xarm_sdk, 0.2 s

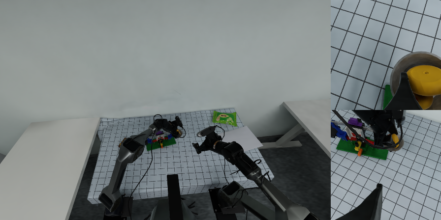R 229 -187 325, 62 28 -73, 41 -91 1, 91. L 423 -82 120, 19 -50 -84, -96 -28 -5, 46. Camera -113 7 984, 66 -1 -75, -5 -100 -3
right.set_servo_cartesian([228.7, -187.1, 324.8, 179.4, -42.7, 24.9])
right.set_gripper_position(772)
left.set_servo_cartesian([422.6, -82.5, 119.7, -176.6, -32.5, -75.3])
left.set_gripper_position(391)

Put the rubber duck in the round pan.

right.set_servo_cartesian([228.8, -187.4, 324.8, 179.4, -42.7, 24.8])
right.set_gripper_position(775)
left.set_servo_cartesian([422.0, -82.9, 119.9, -175.9, -32.6, -76.2])
left.set_gripper_position(0)
